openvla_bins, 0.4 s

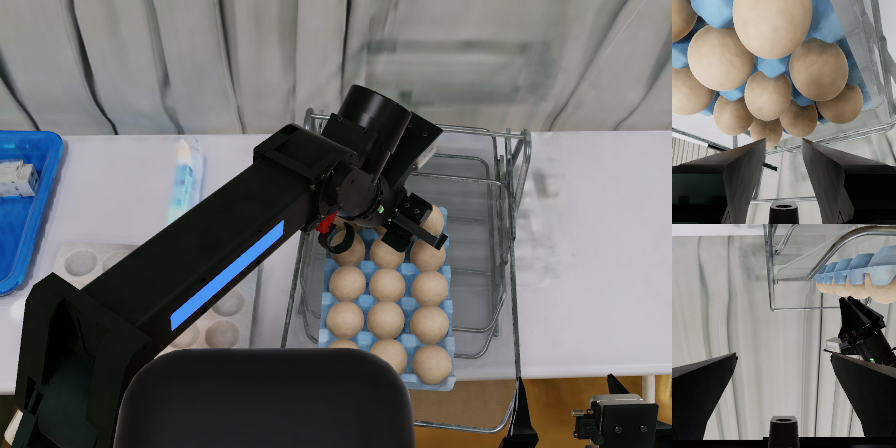R 217 156 655, -5 -73 68, -100 2 -6, 86. L 67 -12 809, 36 13 92, -77 -53 37, 34. Camera 856, 3 -59 -80

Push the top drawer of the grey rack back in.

128 128 128 128 128 128 255 62 165 97 87 80 96 95
